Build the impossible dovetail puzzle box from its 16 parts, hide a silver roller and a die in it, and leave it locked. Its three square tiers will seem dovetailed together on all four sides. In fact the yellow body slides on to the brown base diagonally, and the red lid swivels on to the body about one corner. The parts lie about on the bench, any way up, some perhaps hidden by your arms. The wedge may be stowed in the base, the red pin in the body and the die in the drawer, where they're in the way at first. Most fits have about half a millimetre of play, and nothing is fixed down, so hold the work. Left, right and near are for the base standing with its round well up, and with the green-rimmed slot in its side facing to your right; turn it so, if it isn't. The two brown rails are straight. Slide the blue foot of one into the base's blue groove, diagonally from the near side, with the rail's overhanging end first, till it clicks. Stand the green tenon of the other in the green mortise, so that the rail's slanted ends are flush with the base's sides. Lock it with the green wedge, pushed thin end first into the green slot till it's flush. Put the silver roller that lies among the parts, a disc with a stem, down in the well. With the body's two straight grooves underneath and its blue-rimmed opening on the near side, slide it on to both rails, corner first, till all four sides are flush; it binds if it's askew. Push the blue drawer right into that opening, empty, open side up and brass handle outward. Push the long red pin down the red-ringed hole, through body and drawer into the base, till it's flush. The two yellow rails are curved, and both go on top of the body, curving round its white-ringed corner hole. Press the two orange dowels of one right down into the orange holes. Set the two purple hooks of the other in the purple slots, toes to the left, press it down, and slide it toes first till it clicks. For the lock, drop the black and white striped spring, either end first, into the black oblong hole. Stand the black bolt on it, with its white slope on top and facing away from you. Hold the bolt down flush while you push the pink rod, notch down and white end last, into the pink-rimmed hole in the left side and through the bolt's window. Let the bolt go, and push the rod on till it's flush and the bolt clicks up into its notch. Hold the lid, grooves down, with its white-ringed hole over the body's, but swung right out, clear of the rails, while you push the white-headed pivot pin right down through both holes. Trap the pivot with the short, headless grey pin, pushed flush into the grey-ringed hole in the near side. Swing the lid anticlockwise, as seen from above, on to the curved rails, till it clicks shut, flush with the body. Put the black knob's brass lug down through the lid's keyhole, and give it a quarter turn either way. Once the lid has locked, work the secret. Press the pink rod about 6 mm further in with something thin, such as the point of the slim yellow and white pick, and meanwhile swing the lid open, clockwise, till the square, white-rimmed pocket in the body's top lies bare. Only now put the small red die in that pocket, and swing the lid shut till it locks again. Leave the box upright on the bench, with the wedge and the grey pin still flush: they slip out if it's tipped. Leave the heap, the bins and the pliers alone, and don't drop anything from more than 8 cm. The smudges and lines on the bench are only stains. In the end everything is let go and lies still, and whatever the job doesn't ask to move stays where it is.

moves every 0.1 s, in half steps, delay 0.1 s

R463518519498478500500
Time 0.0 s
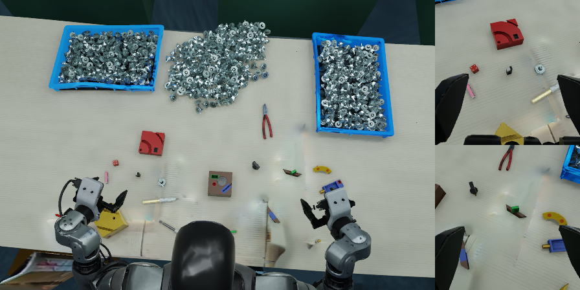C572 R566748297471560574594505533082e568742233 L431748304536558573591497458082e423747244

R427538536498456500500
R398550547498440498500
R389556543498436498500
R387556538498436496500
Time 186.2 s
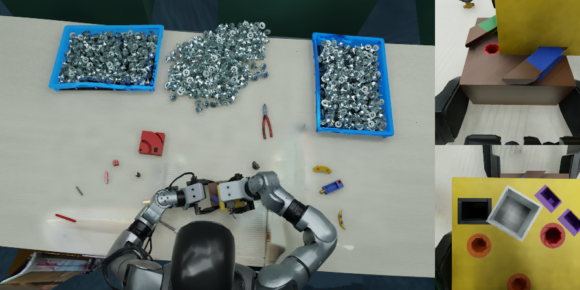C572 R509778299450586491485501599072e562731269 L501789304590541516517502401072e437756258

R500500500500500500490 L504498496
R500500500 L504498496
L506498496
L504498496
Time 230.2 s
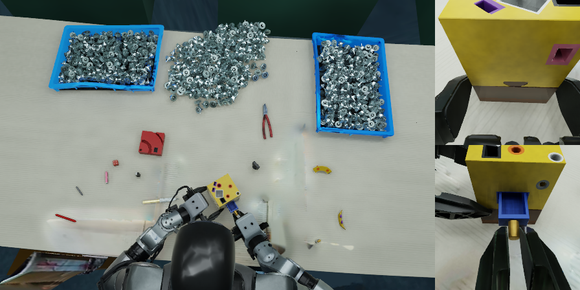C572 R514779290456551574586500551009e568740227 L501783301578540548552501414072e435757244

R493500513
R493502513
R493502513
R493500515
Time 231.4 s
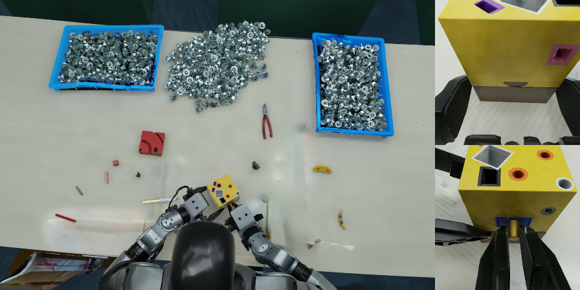C572 R510779295456551574586500551009e566745233 L501783301578540548552501414072e435757244

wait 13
R500500500
hold
hold
hold
hold
hold
hold
hold
hold
hold
hold
R500498498
R502498496
R502498498500500500514 L502500500500500500514
R502498498500500500508 L500502500500500500510
R502498498500500500505 L500502500500500500509
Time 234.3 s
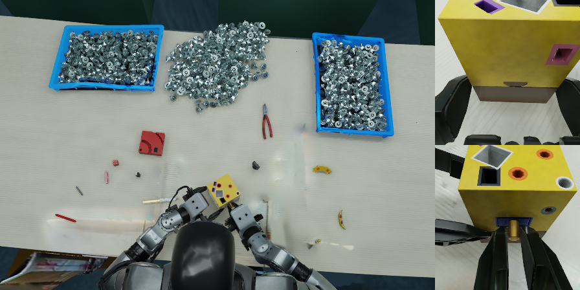C572 R510779295456551574586500551014e566745232 L501783300578540547551501414076e435757244

L498500504
hold
hold
hold
R513486487 L477490492
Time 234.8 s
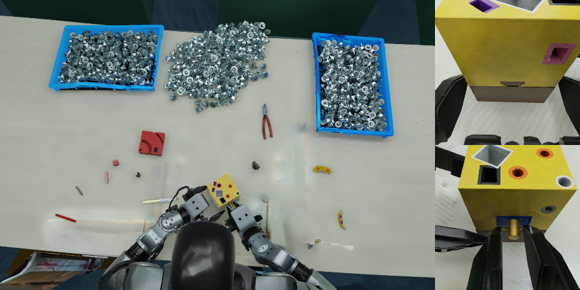C572 R510779295456551574586500551017e566744232 L501783300579540547551500414081e434757244

R526474476 L458478477
R549456488504486506500 L441466471
R561442509507474513500 L442458475
R577426532514466519500 L426468484502472496500
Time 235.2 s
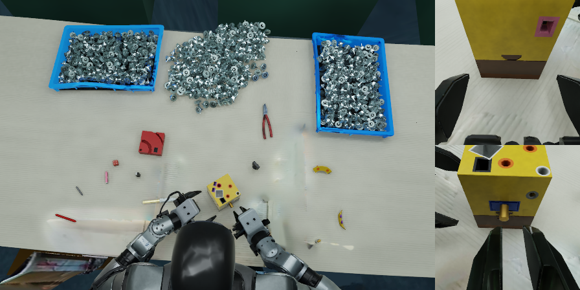C572 R517775291452552571583501555017e571736229 L493782295578542547551500414081e430753238

R582414543518466521500 L415478491502446496500
R586398545526464518500 L400486498502426496500
R586390541527462514500 L392490505504420498500
R561420529523476508500e505458514 L384494504504416500460e545476410
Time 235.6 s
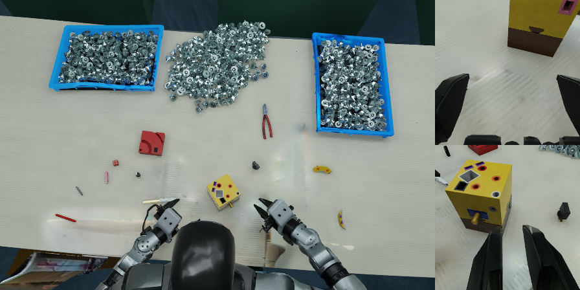C572 R530763295432541561568505573017e576720229 L478780292560543567575497434081e428746224

R534454521514492503500 L382498502502416502460e554484421
R513484511506500501500 L379500498500416504466
R509496507 L379504494498418504486
R509498507 L381506490496418502495
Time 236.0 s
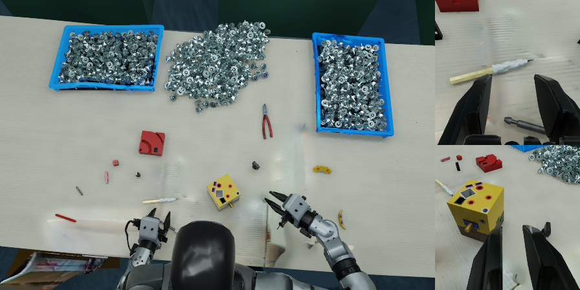C572 R535755298426534558562501578017e577716230 L458781291519543588598496480036e437743210

R508498505 L378508486496418500500
R508498505 L378512482494416501500
R509498507 L378514478492416501500
R509496507 L378516476492416501500
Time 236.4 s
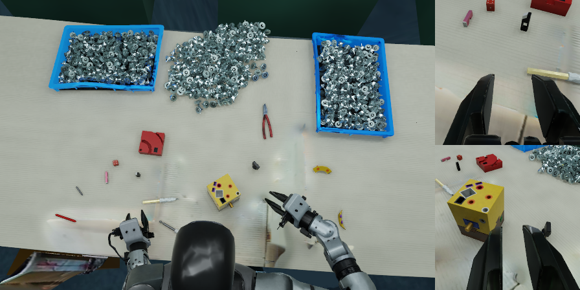C572 R535755298426534558562501578017e577716230 L438781290475544586595496530034e445746208

R509498507 L377516474492416501500
R508498505 L377518472490416501500
R509498507 L377518468490414499500
R509498507 L389518467490424499500e520548567
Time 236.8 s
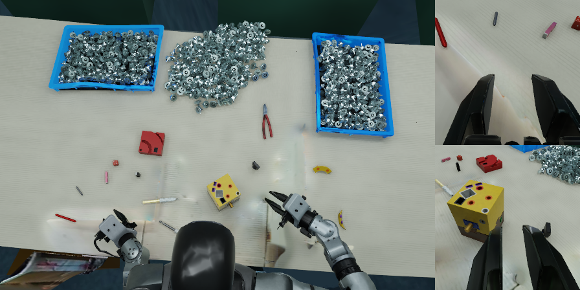C572 R535755298426534558562501578017e577716230 L418783289437545563569496572034e451754214

R509498507 L405516468490434499500e514538565
R508498505 L429514470490452501500
R508498505 L448510474490466501500
R508498505 L466508479494478501500
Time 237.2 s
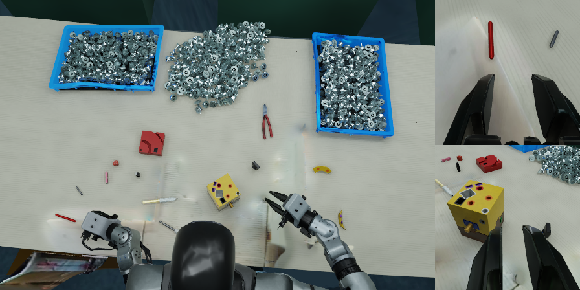C572 R535755297426534558562501578017e577716230 L402785286419548534537498593034e453761225

R509496507 L477504486496486500500
R509496507 L489502491496492500500
R509496507 L494500495
R509496507 L498502496
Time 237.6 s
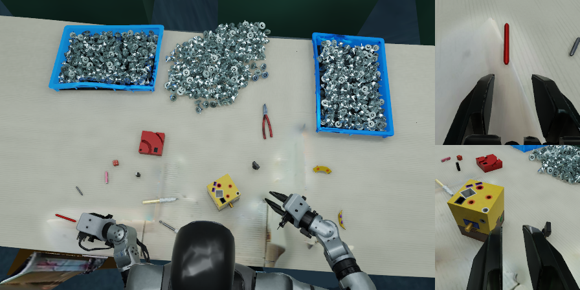C572 R535755297426534558562501578017e577716230 L400786284418549528532499595034e452761227

R509496507 L498500496
R506498505 L498500496
R504498504
hold
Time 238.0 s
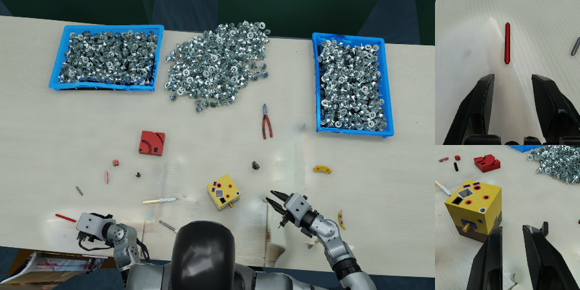C572 R535755298427534559563501578017e577716230 L400786284418549528532499595034e452761228

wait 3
L484506499500500500492
L474510502500498498492
L470514501500498498495
L476514502
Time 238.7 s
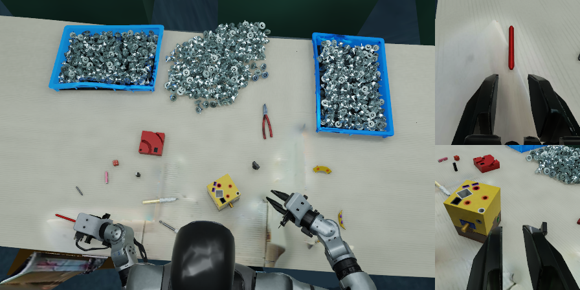C572 R536755298427534559563500578017e577716230 L397786284417549527531500595026e451761228

L480514500
L482510504
L486506501
L488506503
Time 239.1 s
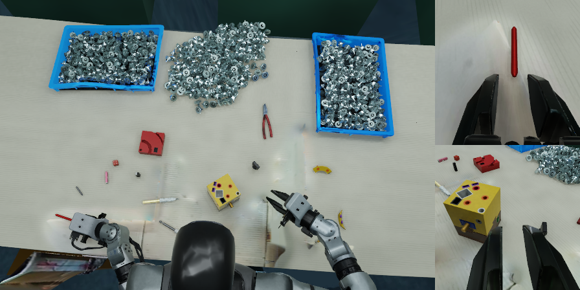C572 R536755298427534559563500578017e577716230 L394789285417550526531500595026e449762230

L488506503
L488506505
L488506503
L492504503
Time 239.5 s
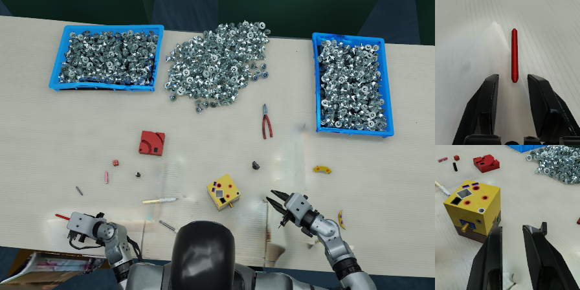C572 R536755298427534559563500578017e577716230 L392790285418550526531500595026e448762231

L496502500
hold
hold
L496502502498498500500
L496502504498498502500
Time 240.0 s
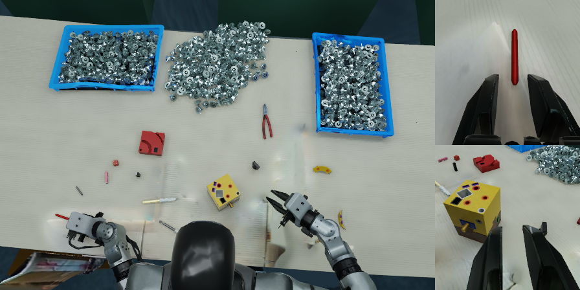C572 R536755298427534559563500578017e577716230 L391790285417550526530500595026e448762231

L496502502496500502474
L498502498498500502474
L500502500498500500487
L500502500498500500494
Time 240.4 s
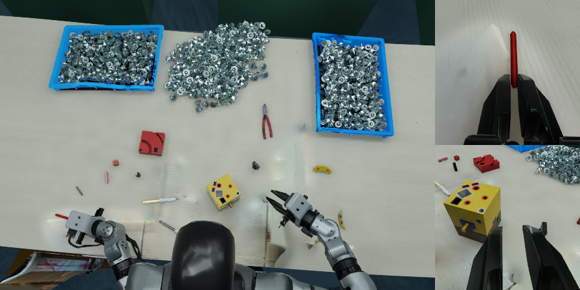C572 R536755298427534559563500578017e577716230 L391790286417549526530500595006e448762232

L500502500498500500494
L500502500498500500494
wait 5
L502478504
L504452506
L513432537512512503494
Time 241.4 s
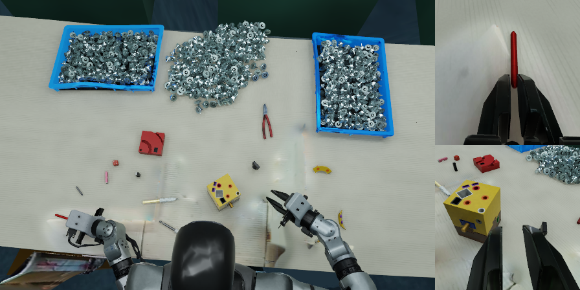C572 R536755298427534559563500578017e577716230 L391789286417550525530502595006e447762232

L519428563523522508494
L534434589529532510494
L543434609533536511494
L550428612535538515494
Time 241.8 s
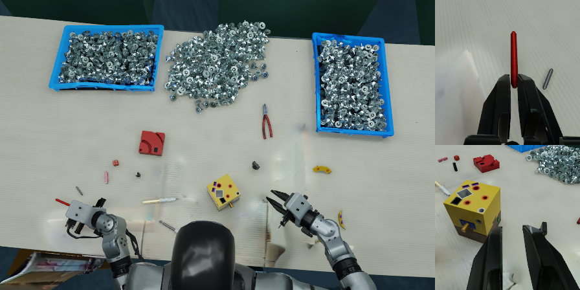C572 R536755298427534559563500578017e577716230 L395778297419543540542494591006e445761234

L551424608536538517494
L559420599536538517494
L562416595536538517494
L569414586536540517494
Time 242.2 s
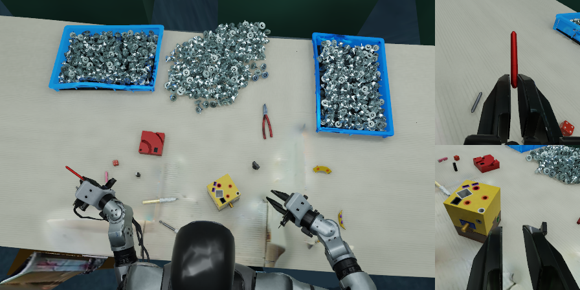C572 R536755298427534559563500578017e577716230 L404766315428526565562481576006e444762240

L571408582536540519494e505502536
L578408572536538519494e509502535
L582404565536538519494
L587400555536538521494
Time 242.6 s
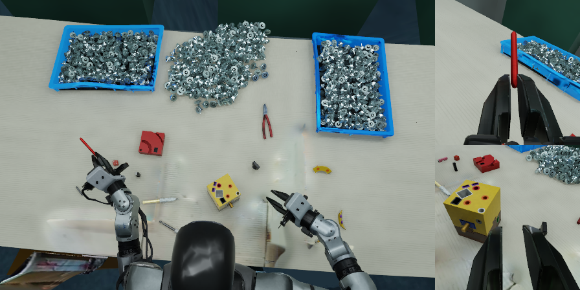C572 R536755298427534559563500578017e577716230 L416752329444505583580476555006e444762246

L591396551536538523494
L596396540536538523494
L597396534536540523494
L600398522536540525494
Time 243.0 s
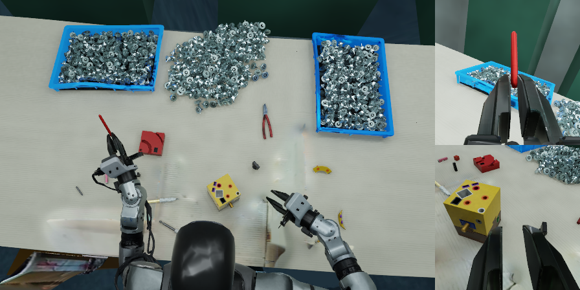C572 R536755298427534559563500578017e577716230 L431736338465482592593479532006e444761252

L603398513538538527494
L607404503538538527494e509494533
L610404497538538527494e511492535
L609410487537538529494
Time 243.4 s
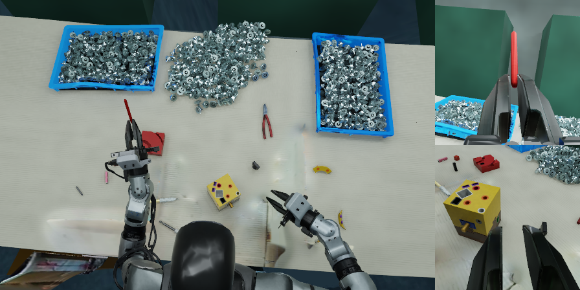C572 R536755298427534559563500578017e577716230 L448720340491460591599490506006e443759258

L611412479537536531494
L612420467539536533494
L615424458539538533494
L614432450539538537494
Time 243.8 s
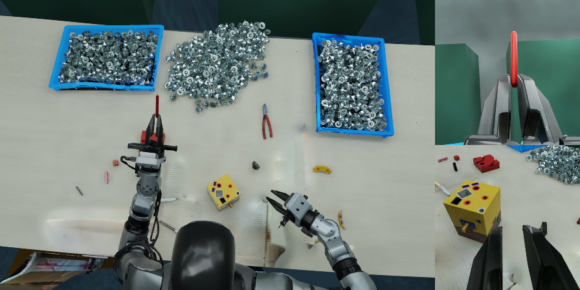C572 R536755298427534559563500578017e577716230 L467706337519443580598510484006e443757263

L614436442539536537494
L613448434541536539494
L614456426542536541494
L612468418544536544494
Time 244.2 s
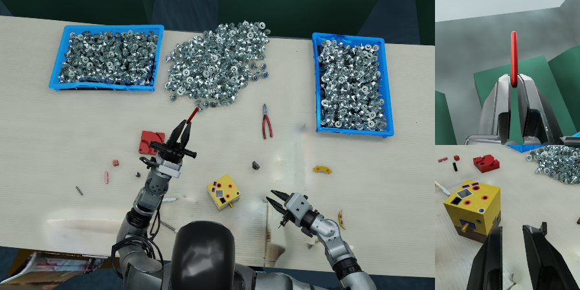C572 R536755298427534559563500578017e577716230 L487697328549435559587538469006e443753269

L609480415544536546494e511478533
L603494409546536550494e511478531
L599506407547534552494
L591524408549532556494
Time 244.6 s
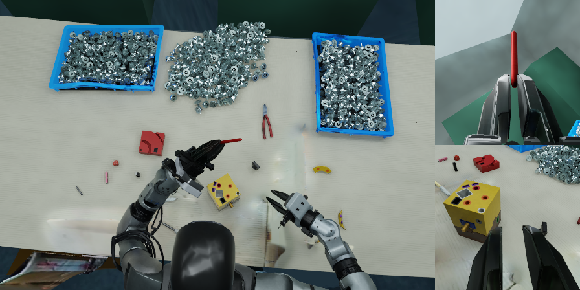C572 R536755298427534559563500578017e577716230 L506695313577443529564569466006e443749275

L585536409549530556494
L571552416549528558494
L562562421549526560494
L546574432551524562494
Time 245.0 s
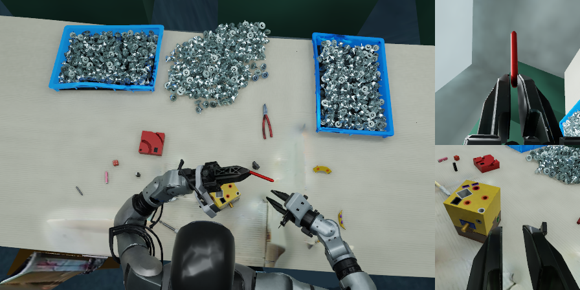C572 R536755298427534559563500578017e577716230 L521704297597475498524596485006e443742280

L537580441551522562494
L522586456551518562494
L511588467551516562494
L497590484551512562494
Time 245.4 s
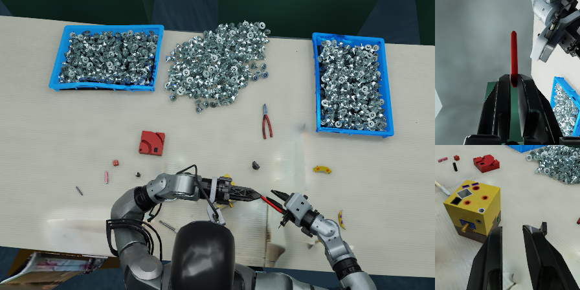C572 R536755298427534559563500578017e577716230 L526718288598511486490599511006e443736284

L488590495551510562494
L473586512553506562494
L466580521553506562494
L453570536555502562494e507468511
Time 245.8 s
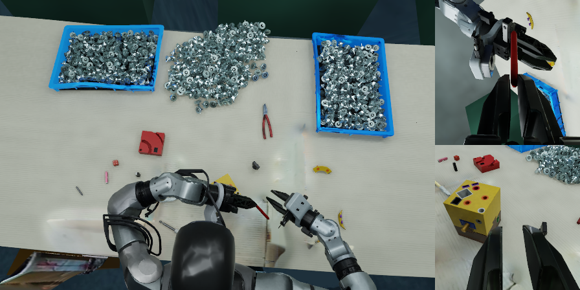C572 R536755298427534559563500578017e577716230 L523734288585551490456580541006e443730287

L448564545555502562494e509470511
L437548560557498561494
L431538568559498561494
L433522566553494552494
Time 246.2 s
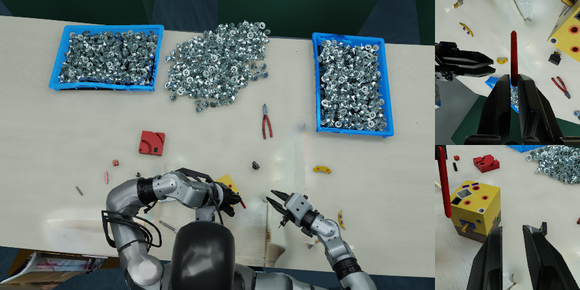C572 R536755298427534559563500578017e577716230 L513746295560579512433541562006e444724289

L441512559544494544494
L458500546533496531494
L471496535526498522494
L484492523517498513494e496468498
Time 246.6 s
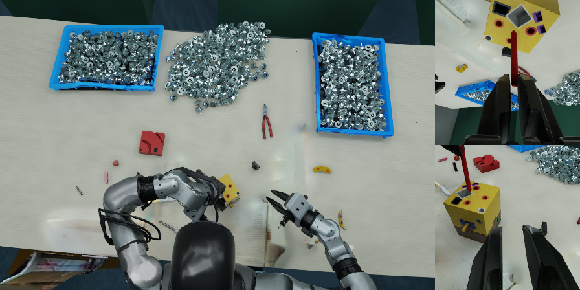C572 R536755298427534559563500578016e577716230 L504750304537587533425507566006e443719289

L490490519513498507494e494466499
L497490510506500501494
L502494504
L506486503
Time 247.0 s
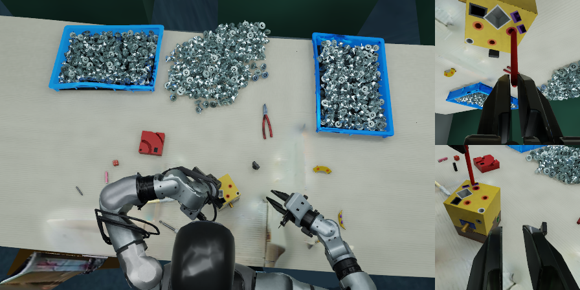C572 R536755298427534559563500578016e577716230 L501751306532587538424500565006e442716289

L506486505
L506486503
L506484505
L506484505
L506484505
L506486503
L506486503
L504488504
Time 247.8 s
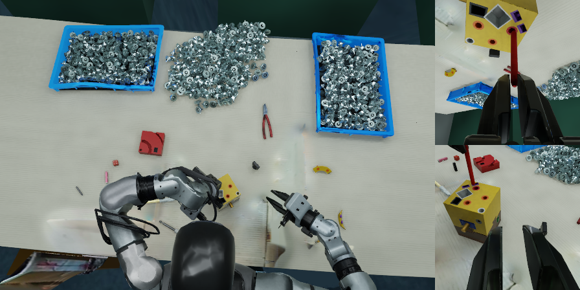C572 R536755298427534559563500578016e577716230 L501751306532587538425499566006e443715289

L504488504
L504488504
L504488504
L504488504
L504488504
L502492504
L502496502
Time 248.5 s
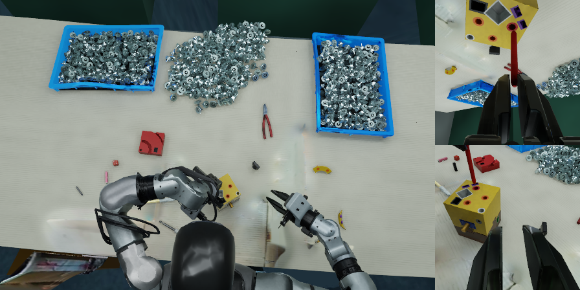C572 R536755298427534559563500578016e577716230 L502750307533586539425499566006e443715289

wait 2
L502502500
L502506500498498500494
L502510500
L502514500496496500494
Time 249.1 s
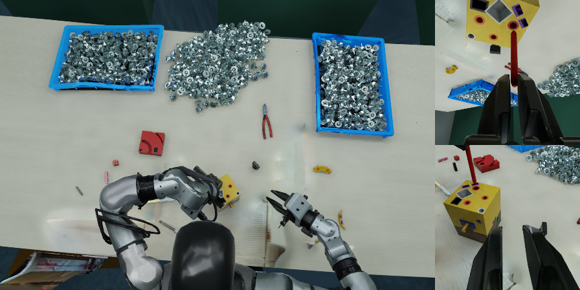C572 R536755298427534559563500578016e577716230 L502750306533586538425500566006e443715289

L500514502
L500508502e500494500
L498506502e498492498
L498504500
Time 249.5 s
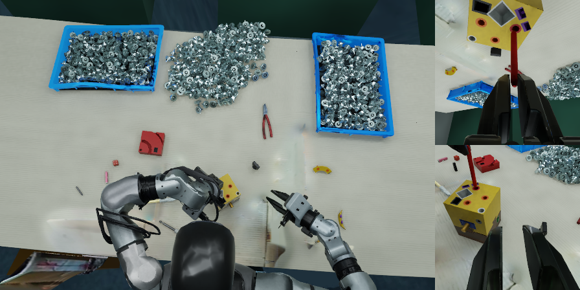C572 R536755298427534559563500578016e577716230 L502751307533587538424500565006e443716289

L498504500
hold
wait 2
L496502502502498502494
hold
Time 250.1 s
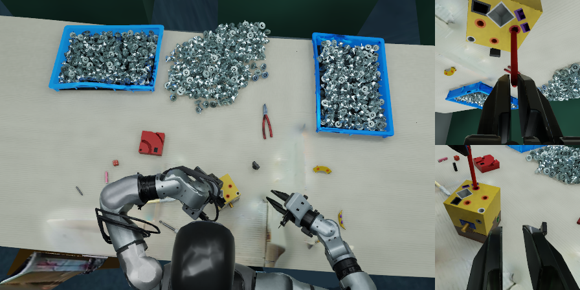C572 R536755298427534559563500578016e577716230 L502751307532587537424501564006e443715289

hold
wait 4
L500502500
L500504500
L500506500
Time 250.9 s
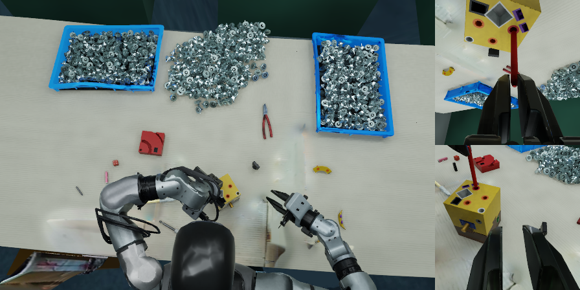C572 R536755298427534559563500578016e577716230 L502751307532587538423500564006e443715289

L502508498
L502510498
L502512498
L502514498
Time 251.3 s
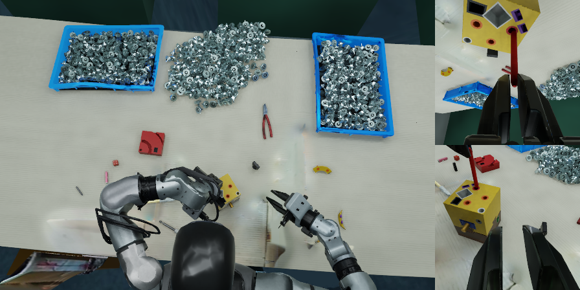C572 R536755298427534559563500578016e577716230 L502752307532586539423499564006e443715289

L500516498e498500500
L500516498e498500500
L500516498
L500516498
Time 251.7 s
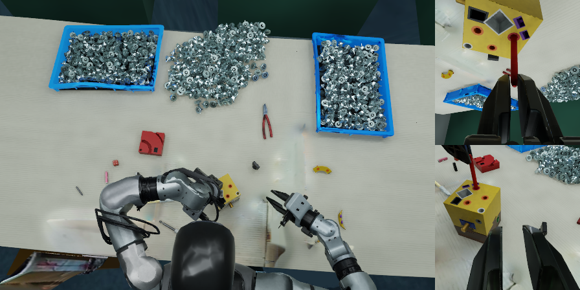C572 R536755298427534559563500578016e577716230 L502755307532587539423500564006e443716289

L500518500
L500516498
L500516498
L500516498
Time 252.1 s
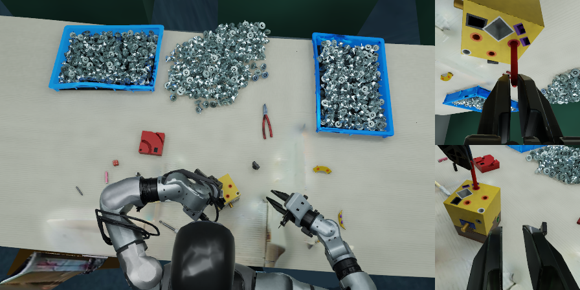C572 R536755298427534559563500578016e577716230 L502757307532587539423500564006e443717289

L500518498
L502518498
L502518498
L502516498
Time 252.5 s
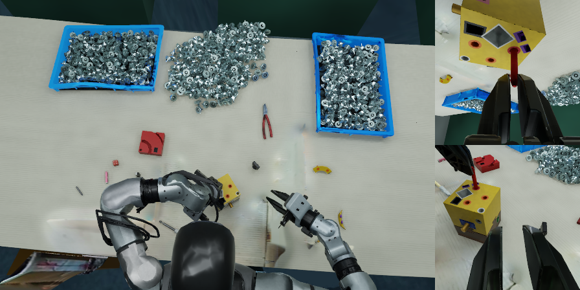C572 R536755298427534559563500578016e577716230 L502759307532587539423500564006e442719289

L500516498
L500516500
L502516498
L502516498
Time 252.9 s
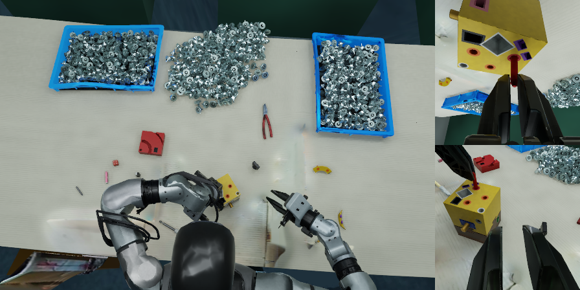C572 R536755298427534559563500578016e577716230 L502762307532587539423500564006e442720289

L500518498
L500512498
L500508500
L502504498
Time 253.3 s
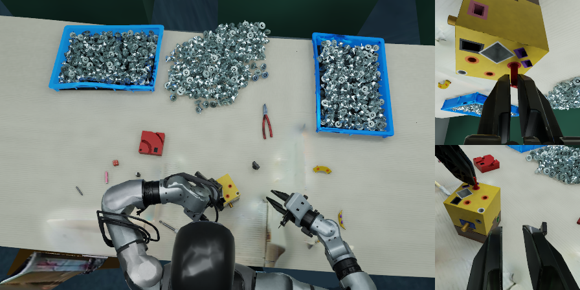C572 R536755298427534559563500578016e577716230 L502764307532587539423500564006e442721288

L502504498
L500504498
hold
hold
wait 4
